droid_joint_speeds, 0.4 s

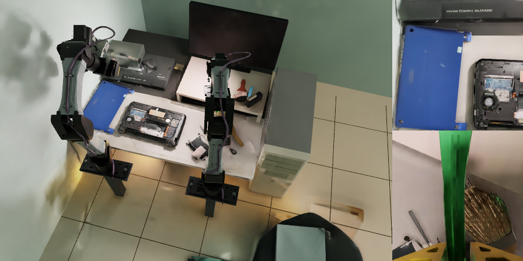R joints 10 104 89 -71 -1 -11, 345 -169 130, 6 3 -100, 35 -94 0, 14. L joints 13 77 97 -83 6 11, 275 276 306, 47 -1 -88, 1 -100 1, 94. Camera -473 -274 1284, 49 12 -86, 23 -97 0

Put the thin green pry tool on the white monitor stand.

[0.08, 0.60, 0.83, -0.21, 0.02, 0.40, 1.00, 0.00, 0.00, 0.00, 0.00, 0.00, 0.00, 0.00]
